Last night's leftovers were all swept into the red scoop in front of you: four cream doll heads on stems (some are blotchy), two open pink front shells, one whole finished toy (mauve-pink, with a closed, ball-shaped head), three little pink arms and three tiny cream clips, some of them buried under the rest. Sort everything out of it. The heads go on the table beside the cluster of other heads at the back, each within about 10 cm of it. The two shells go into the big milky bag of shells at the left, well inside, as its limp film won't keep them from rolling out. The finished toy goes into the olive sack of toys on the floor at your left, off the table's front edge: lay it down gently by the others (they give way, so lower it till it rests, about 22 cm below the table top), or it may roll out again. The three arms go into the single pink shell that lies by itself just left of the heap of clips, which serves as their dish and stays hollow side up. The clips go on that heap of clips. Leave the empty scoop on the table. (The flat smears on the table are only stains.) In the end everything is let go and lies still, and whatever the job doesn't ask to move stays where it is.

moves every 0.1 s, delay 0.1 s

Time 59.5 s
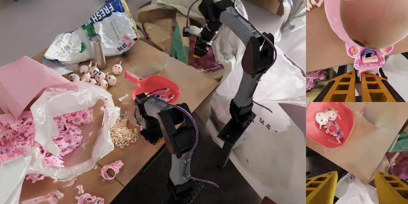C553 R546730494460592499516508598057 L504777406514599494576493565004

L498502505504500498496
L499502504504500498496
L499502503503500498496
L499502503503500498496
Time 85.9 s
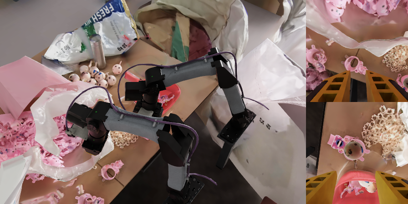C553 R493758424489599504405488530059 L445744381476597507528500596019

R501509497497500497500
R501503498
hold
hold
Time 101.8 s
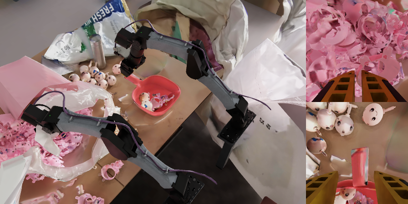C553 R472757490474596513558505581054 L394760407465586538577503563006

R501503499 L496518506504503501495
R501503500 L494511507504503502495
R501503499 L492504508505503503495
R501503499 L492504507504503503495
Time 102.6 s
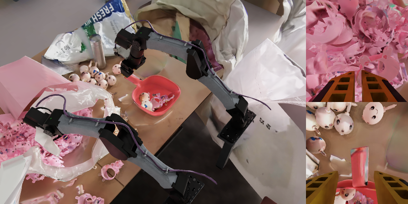C553 R472758489475596513558505581054 L395764408466585540579503561006

L498505501
L498504501
L498504500
L499503500
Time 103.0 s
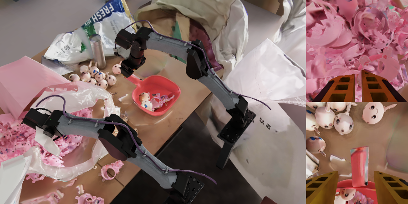C553 R472759489475596512558505581054 L394765409467584542579501561006

L499503499
L499503499
L499502499
L500503499
L500502499
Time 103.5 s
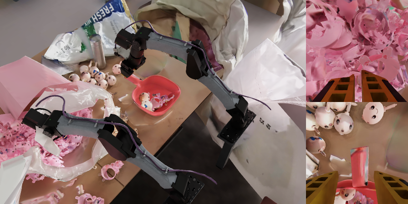C553 R472759489475596512558505581054 L394765409467584542580501561006

L500502498
L500502498
L501502499
L501502499
R502507501502500501500 L501502498
R505515502503500503500 L501502499
R505515503504500504500 L501502499
R497497507506500510500 L501502499
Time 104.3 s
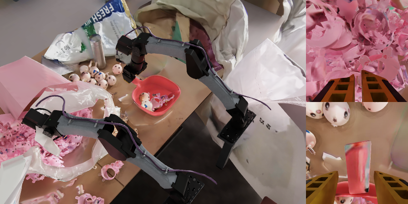C553 R476770488481598509558503581054 L394765409467584542580501561006

R485480512508500514500 L501502499
R483477513508500513500 L501502499
R483480513506499511500 L501502499
R488486511505500508500 L501502499
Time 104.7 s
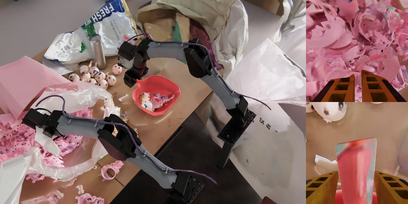C553 R475774488476596512558504581054 L394765409467584542580501561006

R492487509504500505500 L501502499
R496488507503500504500 L501502499
R498488506503500503460 L501502499
R498488506503500503460 L501502499
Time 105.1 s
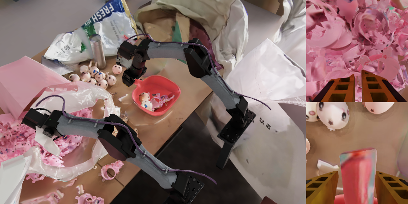C553 R473774489473595514558505581046 L394765409466584542580501561006

R499489505502500502463
R499488504502500502464
R499489504501500502464
R498489503
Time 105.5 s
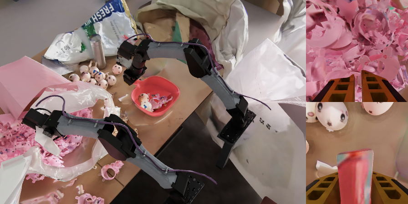C553 R473774490473595515558504581037 L394765409466584542580501561006

R498489503 L501502499500500500517
R499489503 L501502499500500500517
R499489503 L502501499500500499513
R499490503 L499491502
R498490502 L499491502
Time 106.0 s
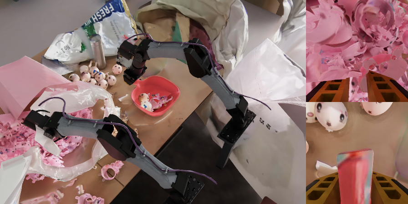C553 R473774490473595515558504581037 L394768408467585540579502561021

R497490500 L499491502
R500491498501502502490 L499491502
R505494497501506501490 L499491502
R509498497500509500490 L503477498
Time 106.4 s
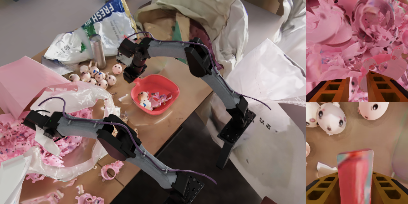C553 R473771492471594516559505581037 L394768408467585540579502561021

R512506496499511499490 L506464494
R513512496499513498490 L528462493
R514515496499513497490 L548459494502500503500
R513513497499513498490 L568460498503500504500
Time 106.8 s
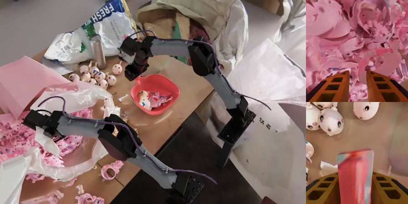C553 R475769491471594518565506575037 L399767406471588539579499561021

R512510497500513498490 L569457505504500509500
R512508497500513499490 L569462513505500511500
R512508497500513499490 L569470515506500510500
R510509498500510498490 L568475512506498509500
